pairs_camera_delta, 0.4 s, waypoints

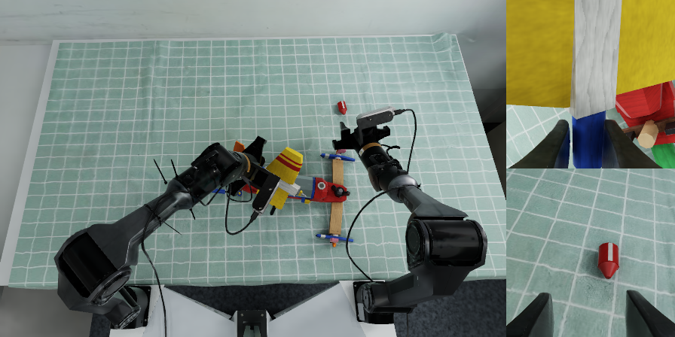R 266 -122 923, -13 -61 78, 96 -26 -5, 40. L 7 -3 824, 28 2 96, -48 87 13, 17. Camera 928, 0 -36 -93

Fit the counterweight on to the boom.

R: position x=+15 y=-43 z=+102 rotation rx=-0.3 ry=-5.2 rz=+6.9 grip=+1 | L: position x=+0 y=+0 z=+0 rotation rx=+0.0 ry=+0.0 rz=+0.1 grip=-14
